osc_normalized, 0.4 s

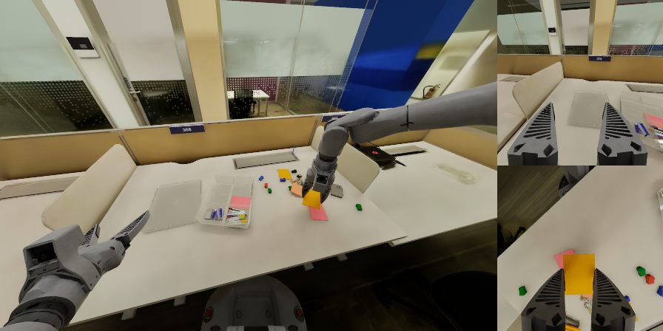R 475 -276 105, 4 -8 -100, 45 89 -6, 71. L 285 411 234, 86 32 -39, 35 -94 0, 119. Base. Camera 55 27 631, 78 0 -62, 0 -100 0

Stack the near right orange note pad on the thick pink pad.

[0.057, 0.353, 0.002, 0.029, -0.015, -0.307, -0.01, 0.000, 0.000, 0.000, 0.000, 0.000, 0.000, -0.99, 0.000, 0.000, 0.000]
